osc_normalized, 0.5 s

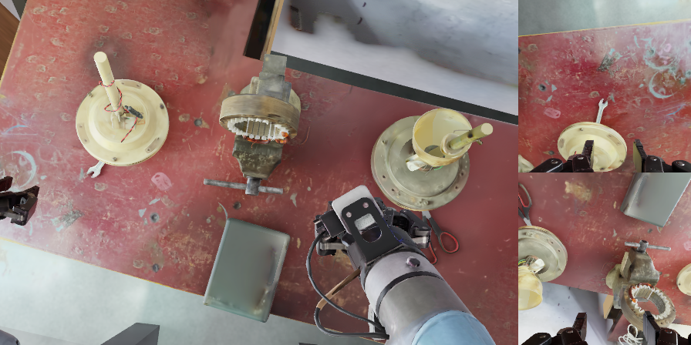R 445 -203 396, 51 15 -85, -18 98 7, 61. L 430 342 252, 38 -8 -92, 25 97 2, 44. Camera 374 -78 1058, 16 2 -99, 11 -99 0

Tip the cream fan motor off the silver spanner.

[0.335, 0.791, -0.052, 0.094, -0.090, 0.210, -0.41, 0.221, -0.089, -0.666, 0.016, 0.082, -0.257, -0.01]
